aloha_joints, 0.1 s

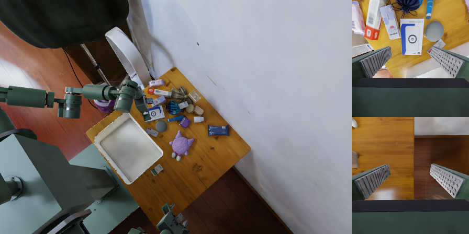R joints 122 -87 72 135 16 -147 -150, 313 -424 97, 30 1 -95, 1 -100 -1, 85. L joints -144 -120 130 -57 -17 110 -28, 508 76 104, 6 -3 -100, -42 -91 0, 85. Camera 391 -299 1239, 18 21 -96, 77 -64 0
[-2.511, -2.091, 2.271, -0.990, -0.294, 1.914, -0.494, 1.00, 2.137, -1.513, 1.250, 2.354, 0.275, -2.559, -2.615, 1.00]

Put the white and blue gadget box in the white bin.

[-2.495, -2.088, 2.280, -0.980, -0.288, 1.893, -0.494, 1.00, 2.137, -1.513, 1.250, 2.354, 0.275, -2.559, -2.615, 1.00]
